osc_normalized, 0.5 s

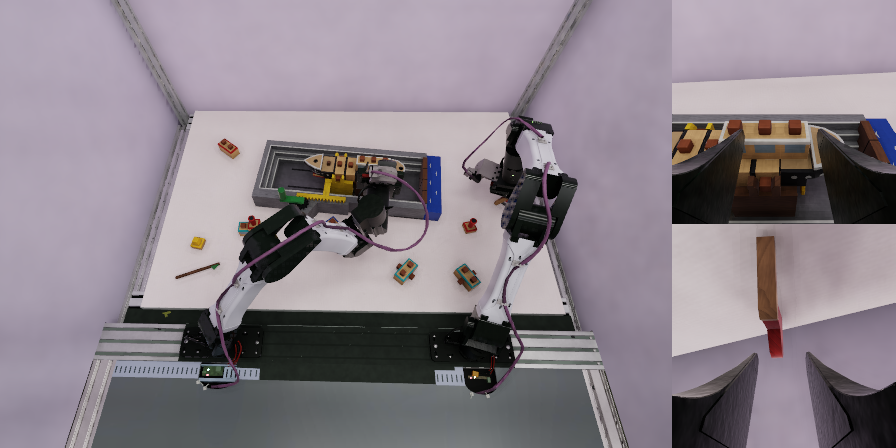R 397 -501 59, -11 -26 -96, 90 -43 1, 39. L 430 -85 165, 98 -9 17, -9 -100 0, 60. Camera -168 6 935, 48 2 -88, 2 -100 -2

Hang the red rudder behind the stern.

[-0.020, -0.033, -0.118, 0.004, 0.006, 0.001, 0.11, 0.000, 0.000, 0.000, 0.000, 0.000, 0.000, -0.39]
